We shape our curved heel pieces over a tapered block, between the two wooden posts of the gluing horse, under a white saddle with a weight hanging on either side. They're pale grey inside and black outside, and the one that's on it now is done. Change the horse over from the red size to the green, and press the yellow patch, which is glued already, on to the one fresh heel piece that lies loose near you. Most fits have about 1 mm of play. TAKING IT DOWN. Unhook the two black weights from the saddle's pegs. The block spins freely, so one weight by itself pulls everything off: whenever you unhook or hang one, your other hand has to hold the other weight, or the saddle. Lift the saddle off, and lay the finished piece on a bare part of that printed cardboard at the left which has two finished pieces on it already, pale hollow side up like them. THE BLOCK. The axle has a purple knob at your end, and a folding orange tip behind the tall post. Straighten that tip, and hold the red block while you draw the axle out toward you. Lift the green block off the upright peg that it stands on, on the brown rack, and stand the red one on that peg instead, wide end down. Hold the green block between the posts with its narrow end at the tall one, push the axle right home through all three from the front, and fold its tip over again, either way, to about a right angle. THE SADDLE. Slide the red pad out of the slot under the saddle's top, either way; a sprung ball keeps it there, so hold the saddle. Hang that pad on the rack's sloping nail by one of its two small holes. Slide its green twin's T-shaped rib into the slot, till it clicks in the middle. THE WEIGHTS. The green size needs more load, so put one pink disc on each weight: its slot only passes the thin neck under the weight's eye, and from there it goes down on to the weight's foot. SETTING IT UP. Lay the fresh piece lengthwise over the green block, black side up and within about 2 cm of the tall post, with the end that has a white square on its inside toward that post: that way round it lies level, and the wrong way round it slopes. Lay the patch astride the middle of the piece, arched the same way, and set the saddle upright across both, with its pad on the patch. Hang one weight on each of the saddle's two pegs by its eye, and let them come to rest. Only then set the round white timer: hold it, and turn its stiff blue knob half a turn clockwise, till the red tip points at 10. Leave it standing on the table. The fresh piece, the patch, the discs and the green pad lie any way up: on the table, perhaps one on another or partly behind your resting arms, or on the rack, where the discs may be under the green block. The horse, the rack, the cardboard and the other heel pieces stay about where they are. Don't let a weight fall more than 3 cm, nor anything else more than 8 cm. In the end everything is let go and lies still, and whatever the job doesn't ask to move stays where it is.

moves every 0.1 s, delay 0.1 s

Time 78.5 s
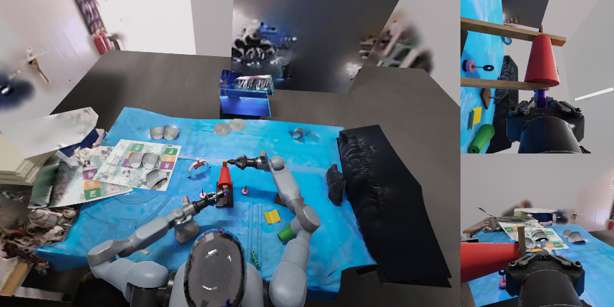C552 R504757434406525522523504597000e592730328 L510756385589478540476403500020e380745295

hold
hold
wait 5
R513496496
R527492492
R529490486496507501540
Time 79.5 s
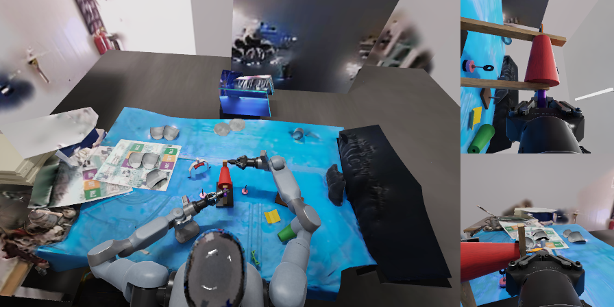C552 R509756433406526522524503597000e596731325 L510756385589478540476403500020e380745295

R520488481493514502540
R508489471492514501540
R502486469492514502540
R501485470492514502540
R503488470492514501540
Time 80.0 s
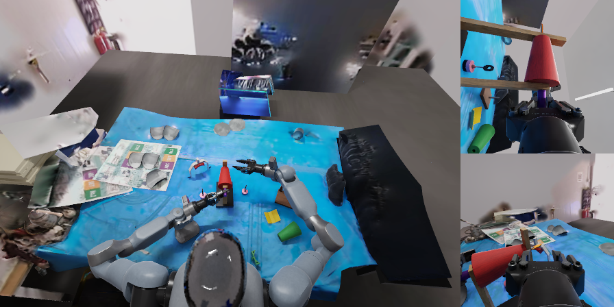C552 R518752425415529545551518584064e614733307 L510756385589478540476403500020e380745295

R502487472492514501528e519507465
R502488472491514501515e515504469
R499490473490514502505
R498492475490514501500
R493494477489512500500e508493491
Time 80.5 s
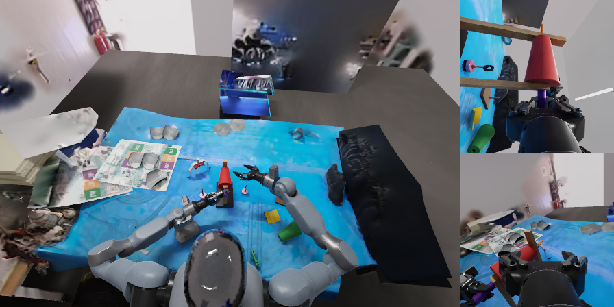C552 R521748414430537561572533561092e622735293 L510756385589478540476403500020e380745295

R492495478488512500500e507489499
R491496481488512499500
R487499481487511500500
R483498485486510501500
R482499487486509500500e493487526
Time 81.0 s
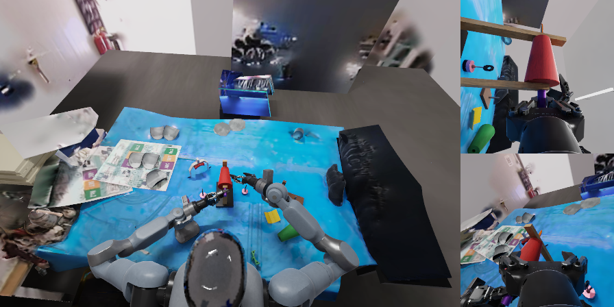C552 R518749406445553565583545533092e621734296 L510756385589478540476403500020e380745295

R483499489488508500500e495481527
R488500492490507499500
R488502492491506500500
R492500496495503500500
R494500496496502500500e499488510
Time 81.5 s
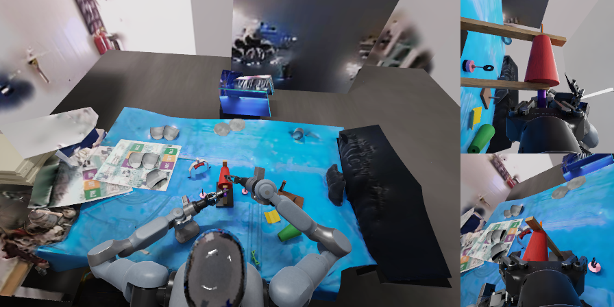C552 R512749402453564560586549515092e616730306 L510756385589478540476403500020e380745295

R495502496495503500500e499486511
R496501497494504500500
R495502496494504500500
R494502497494504500500
R495502497496503500500
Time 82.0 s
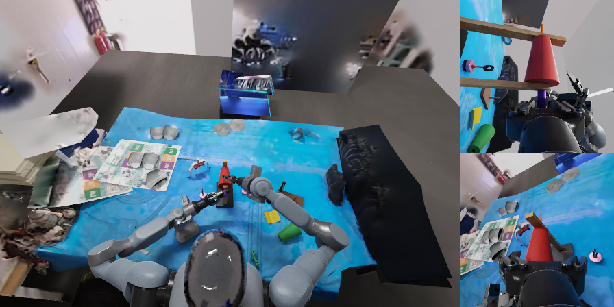C552 R509750400456570556586551504092e614727311 L510756385589478540476403500020e380745295

R498500499
hold
hold
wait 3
R495507505
R491514511
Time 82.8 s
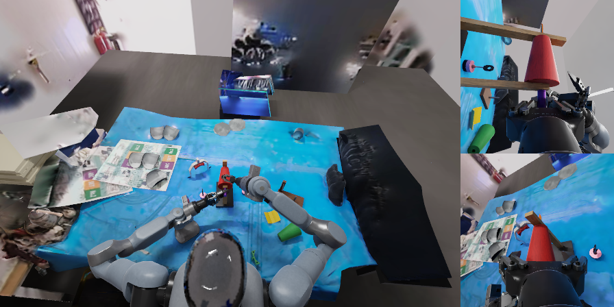C552 R508751400457571556586551502092e612728313 L510756385589478540476403500020e380745295

R491518513
R494517511
R496510507
R497509506
R496508507
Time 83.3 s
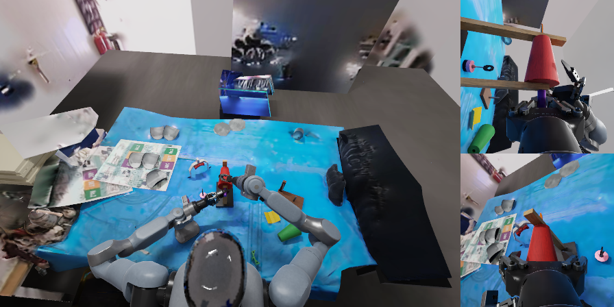C552 R504756405457570557586551502092e609730315 L510756385589478540476403500020e380745295

R496510506
R498507503
R499506503
R498506504e499497503
R497507504e498497504
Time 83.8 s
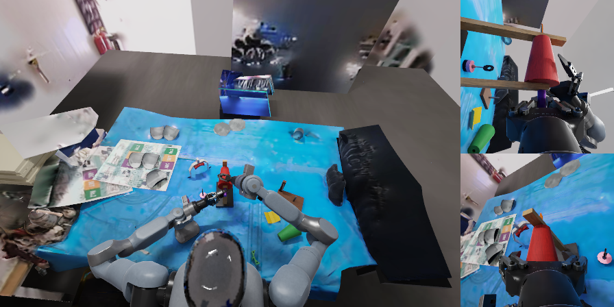C552 R503760407457571556586551502092e607731316 L510756385589478540476403500020e380745295

R498505505
R498504505
R499503503500501500494
R500501502500501500494
R501501501500500500487
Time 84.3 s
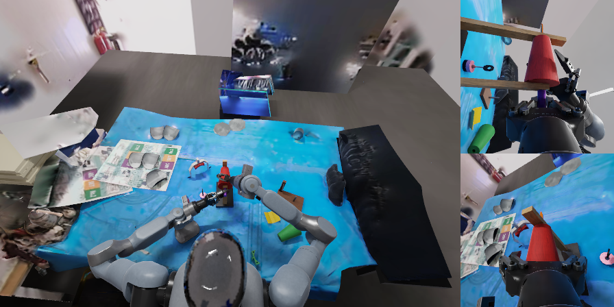C552 R502761408457571556586551502088e607731317 L510756385589478540476403500020e380745295

R501501501500500500487
R501501501500500500487
R501501501500500500487
R501501501500500500487
R500501500500500500487
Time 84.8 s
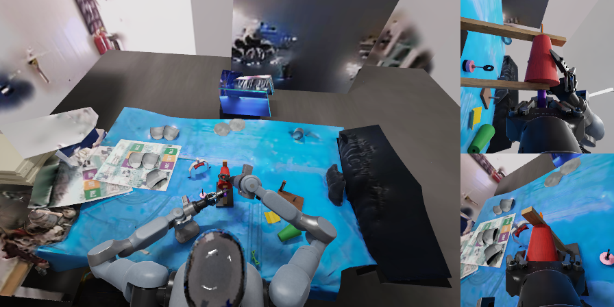C552 R502761409457571556586551501069e607731317 L510756385589478540476403500020e380745295

R499500500500500500487
R500500500500500500494
R500500500500500500494
R500500500500500500494
R500500500500500500504
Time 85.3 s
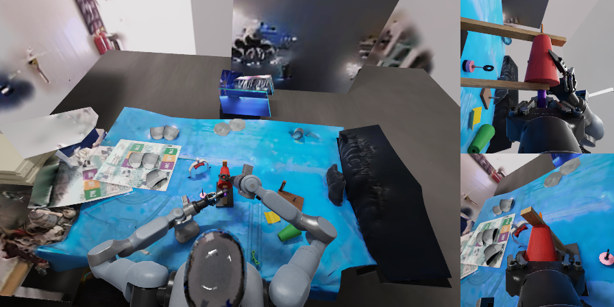C552 R502761409457571556586551501069e607731317 L510756385589478540476403500020e379745295

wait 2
L500500493
L501500487
L501500481
L502500478
L503500476
L504500476
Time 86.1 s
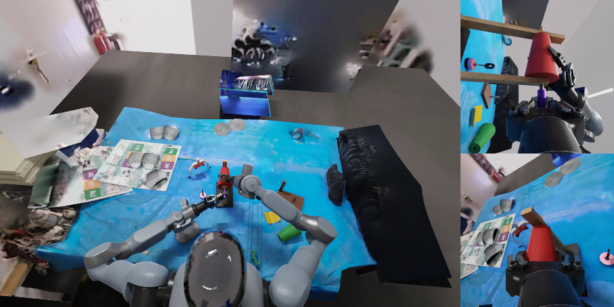C552 R502761408457571556586551502068e607731317 L509756380588479542477403499020e377744292

L504500475
L504500474
L505499472
L506499471e496499487
L506499469e496500486
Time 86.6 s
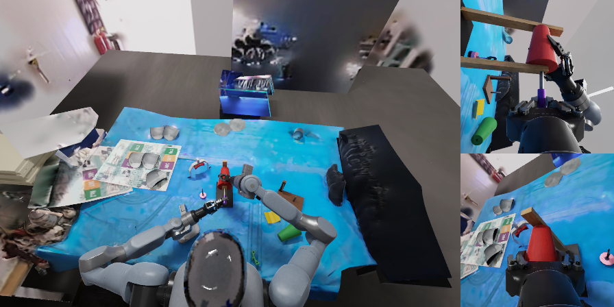C552 R502761408457571556586551502068e607731317 L509757371588479542477403499020e375742288

L505499470
L505499470
L505499470
L505498469
L505498470
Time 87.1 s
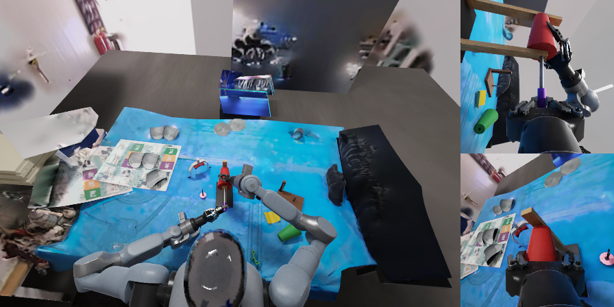C552 R502761408457571556586551502068e607731317 L509757360588479542477403499020e372740282

L505498470
L505498470
L505498470
L505497471e497498488
L504497473e498499489
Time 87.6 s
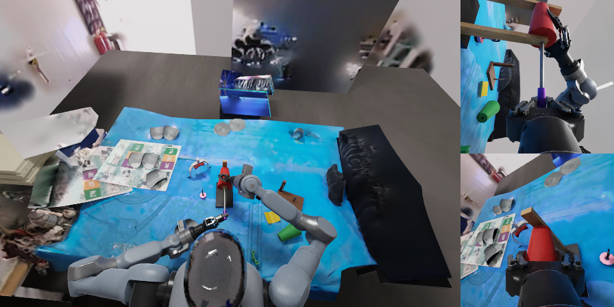C552 R502761408457571556586551502068e607731317 L510757349588479542478403499020e370737278

L503496477
L503495483
L503495488
L502495489
L502496489
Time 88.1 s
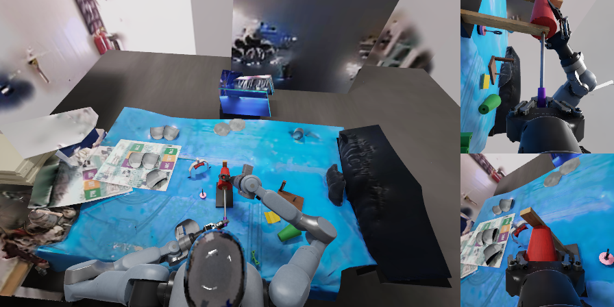C552 R502762409458571556586551501068e607731317 L510758343589480541478402499020e369736275

L502496489
L503495489
L503495489
L503495489
L502495489
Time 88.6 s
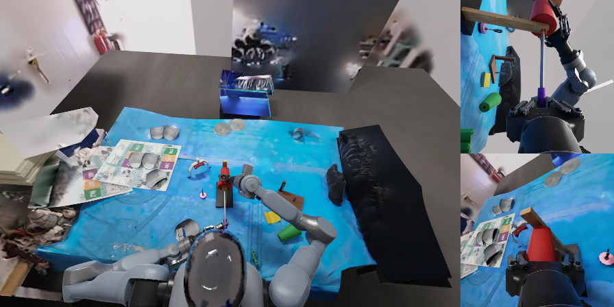C552 R502762408457571556586551501068e607731317 L510758340589480542478402499020e369735275

L502495492
L502495495
L502495496
L502495496
L502495496
